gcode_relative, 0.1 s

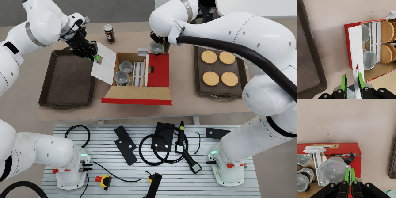R 480 -100 218, 0 -1 -100, -7 -100 1, 6. L 418 238 220, -10 -39 -92, -7 -92 39, 25. Camera -151 -9 959, 42 0 -91, -4 -100 -1

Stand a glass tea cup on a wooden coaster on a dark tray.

T1 G91 G1 X1.8 Y-14.4 Z-0.2 A0.0 B0.0 C-0.1 S0.5
